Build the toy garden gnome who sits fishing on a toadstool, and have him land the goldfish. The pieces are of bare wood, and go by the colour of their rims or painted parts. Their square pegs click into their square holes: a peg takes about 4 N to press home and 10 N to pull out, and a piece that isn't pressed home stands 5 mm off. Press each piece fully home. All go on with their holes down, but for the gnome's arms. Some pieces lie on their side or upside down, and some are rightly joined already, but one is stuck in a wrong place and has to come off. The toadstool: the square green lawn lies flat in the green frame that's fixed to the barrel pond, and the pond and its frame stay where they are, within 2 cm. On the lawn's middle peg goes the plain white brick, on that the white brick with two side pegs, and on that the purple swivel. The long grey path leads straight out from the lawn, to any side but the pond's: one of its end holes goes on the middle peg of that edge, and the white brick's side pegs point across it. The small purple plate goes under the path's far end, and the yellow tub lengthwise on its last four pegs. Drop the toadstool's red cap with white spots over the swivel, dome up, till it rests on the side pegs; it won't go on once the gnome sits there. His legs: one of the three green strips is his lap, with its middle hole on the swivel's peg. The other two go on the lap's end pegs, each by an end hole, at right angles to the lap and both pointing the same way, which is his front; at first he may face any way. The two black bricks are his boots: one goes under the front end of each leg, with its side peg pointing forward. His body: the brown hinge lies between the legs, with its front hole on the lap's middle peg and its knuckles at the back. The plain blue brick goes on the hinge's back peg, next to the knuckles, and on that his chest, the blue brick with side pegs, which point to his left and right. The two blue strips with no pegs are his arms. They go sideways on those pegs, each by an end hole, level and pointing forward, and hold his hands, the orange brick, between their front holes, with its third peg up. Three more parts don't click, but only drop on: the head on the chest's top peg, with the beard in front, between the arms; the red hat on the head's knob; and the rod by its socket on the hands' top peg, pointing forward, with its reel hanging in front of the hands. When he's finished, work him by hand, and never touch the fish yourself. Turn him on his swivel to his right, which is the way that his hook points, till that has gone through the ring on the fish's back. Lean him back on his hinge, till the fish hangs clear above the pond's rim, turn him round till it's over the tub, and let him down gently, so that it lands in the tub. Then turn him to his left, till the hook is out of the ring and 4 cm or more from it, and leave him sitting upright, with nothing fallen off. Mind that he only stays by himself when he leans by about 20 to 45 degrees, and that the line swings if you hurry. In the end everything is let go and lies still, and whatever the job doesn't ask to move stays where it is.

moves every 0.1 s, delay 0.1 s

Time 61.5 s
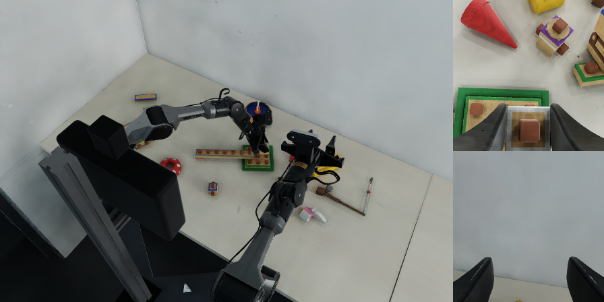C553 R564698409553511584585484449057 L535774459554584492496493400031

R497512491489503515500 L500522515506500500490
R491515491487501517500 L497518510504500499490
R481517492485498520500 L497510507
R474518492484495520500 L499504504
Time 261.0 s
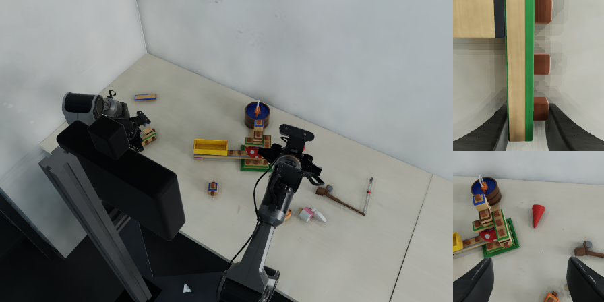C553 R542706400522563575593511464057 L409795477510599506560499420026

L502500502501499499475
L501495502
L501490503
L501480502
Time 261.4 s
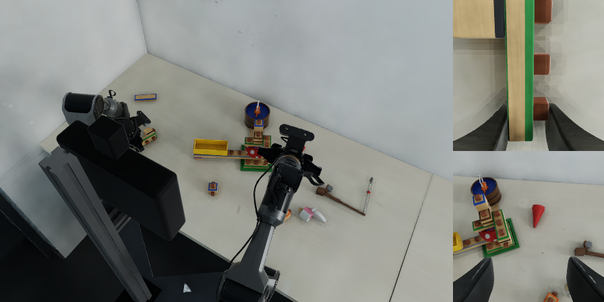C553 R542706400522563575593511464057 L410795477510599506560499420026

L500470502
L500475501
L499484501
L498492500
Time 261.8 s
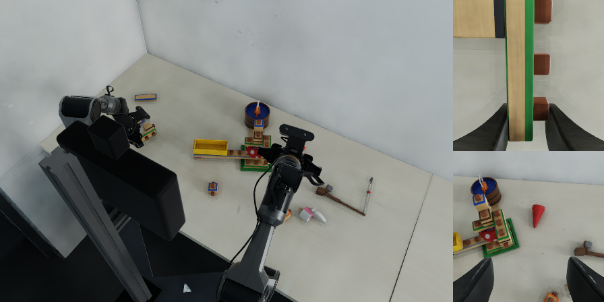C553 R542706400522563575593511464057 L410790477511599507560499420026

L498494501
L498494502
L498494502
L499495502
